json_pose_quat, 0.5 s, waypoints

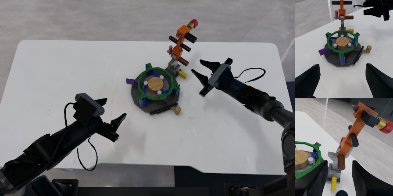R 413 -158 174, 68 69 -24, 73 -63 26, 35. L 230 116 235, 67 -52 -53, -62 -79 0, 69. Camera 2 1 852, 40 2 -92, 2 -100 -1
{"right": {"position": [0.413, -0.158, 0.174], "rotation": [0.160, -0.680, -0.400, -0.593], "gripper": 0.035}, "left": {"position": [0.230, 0.116, 0.235], "rotation": [0.158, 0.828, -0.285, 0.457], "gripper": 0.069}}

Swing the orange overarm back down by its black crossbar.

{"right": {"position": [0.452, -0.155, 0.195], "rotation": [0.144, -0.659, -0.428, -0.602], "gripper": 0.036}, "left": {"rotation": [0.157, 0.828, -0.286, 0.456], "gripper": 0.070}}
